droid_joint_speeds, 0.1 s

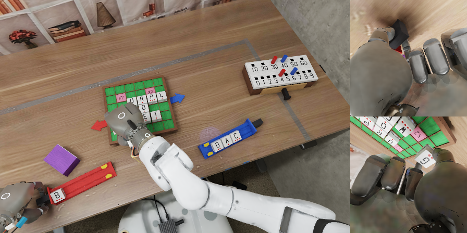R joints -48 -19 -51 -115 -88 -33 41, 506 74 106, 31 2 -95, -95 -1 -31, 30, tips -62 -144 230, -60 -184 231, -30 -138 133, -6 -138 135, 8 -150 123. L joints 99 58 -14 -117 40 -1 -14, 393 350 22, 0 0 -100, 99 14 0, 16, tips -60 153 217, -62 179 220, -35 150 122, -17 156 123, 5 158 114. Camera 173 11 783, 41 -15 -90, -35 -94 0

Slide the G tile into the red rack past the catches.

[-0.34, -0.21, -0.24, -0.18, -0.28, -0.08, -0.49, 0.77, 0.000, 0.000, 0.000, 0.000, 0.000, 0.000, 0.000, 0.000, 0.000, 0.000, 0.000, 0.000, 0.000, 0.000, 0.000, 0.00, 0.00, 0.00, 0.00, 0.00, 0.00, 0.00, 0.89, 0.000, 0.000, 0.000, 0.000, 0.000, 0.000, 0.000, 0.000, 0.000, 0.000, 0.000, 0.000, 0.000, 0.000, 0.000]
